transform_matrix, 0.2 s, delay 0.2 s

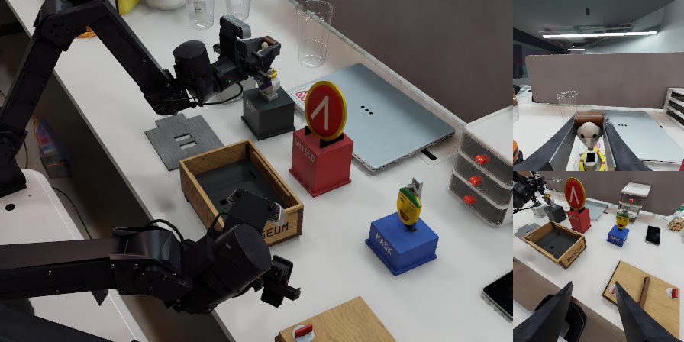R 222 -283 200, 76 36 -53, 43 -90 0, 59. L 549 186 200, 98 10 18, 10 -100 1, 36. Camera -118 -784 890, 41 63 -66, 84 -55 0
right matrix: 0.479 0.432 0.765 0.222 0.232 -0.902 0.364 -0.283 0.847 0.003 -0.532 0.200; gripper: 0.059
left matrix: -0.185 0.096 0.978 0.549 -0.009 -0.995 0.095 0.186 0.983 0.008 0.185 0.200; gripper: 0.036

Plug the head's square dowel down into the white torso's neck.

right matrix: 0.478 0.432 0.765 0.222 0.233 -0.902 0.363 -0.283 0.847 0.005 -0.532 0.200; gripper: 0.060
left matrix: -0.183 0.096 0.978 0.547 -0.010 -0.995 0.096 0.185 0.983 0.008 0.183 0.188; gripper: 0.000
